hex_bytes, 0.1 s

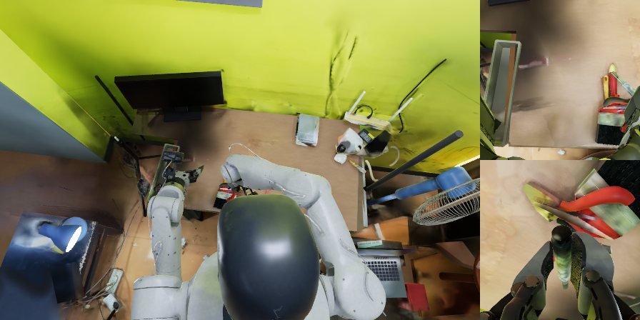R -29 1269 333, 0 100 -1, -87 0 -48, 16. L -223 1075 369, 11 57 81, 99 -2 -12, 121. Camera 1359, -1 94 34, 100 1 0

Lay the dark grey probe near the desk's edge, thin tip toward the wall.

80A7F3802800800800FFF800800800800800800000
